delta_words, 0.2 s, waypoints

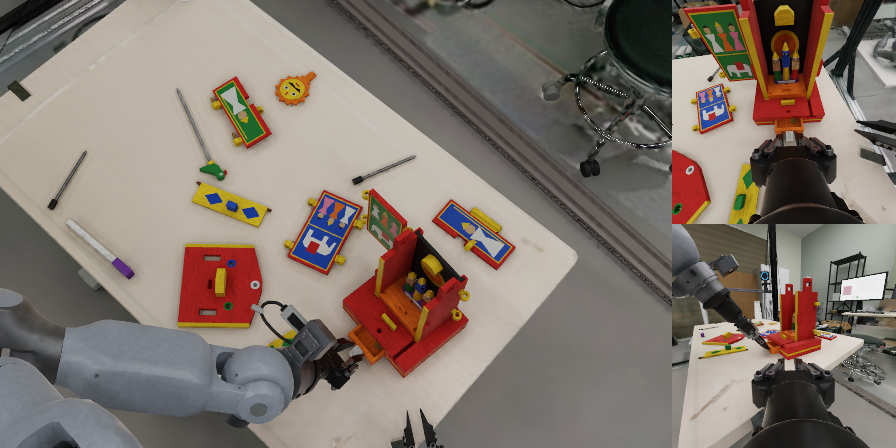R 121 1292 272, -14 21 97, 99 1 14, 20. L 31 1308 380, 47 80 38, 63 0 -78, 24. Camera 1335, 0 91 42, 100 0 0

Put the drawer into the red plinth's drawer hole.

R right 0 tipaway 0 close 1 L left 2 down 3 near 3 tipaway 0 open 7
